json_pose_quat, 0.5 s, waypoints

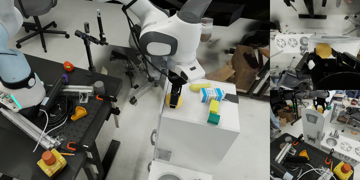R 625 131 131, 0 0 -100, -9 100 0, 67. Camera 665 -429 744, -24 66 -72, 94 34 0
{"arm": {"position": [0.625, 0.131, 0.131], "rotation": [0.002, 0.045, -0.999, 0.002], "gripper": 0.067}}

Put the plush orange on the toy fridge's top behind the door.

{"arm": {"position": [0.625, 0.130, 0.130], "rotation": [-0.001, 0.045, -0.999, 0.000], "gripper": 0.017}}
